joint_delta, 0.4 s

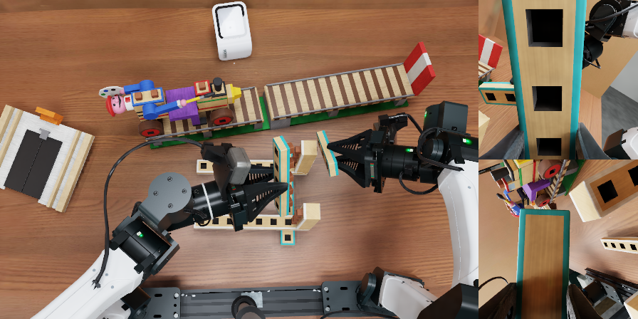R joints -14 74 55 -65 -66 31, 250 -151 230, 29 86 -42, -51 -23 -83, 31. L joints -40 56 27 24 33 -24, 189 -38 287, 27 -96 -5, -85 -26 46, 31. Camera 22 33 910, 31 -2 -95, -3 -100 1

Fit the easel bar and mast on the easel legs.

R554441503467434615469 L474474447573437371469
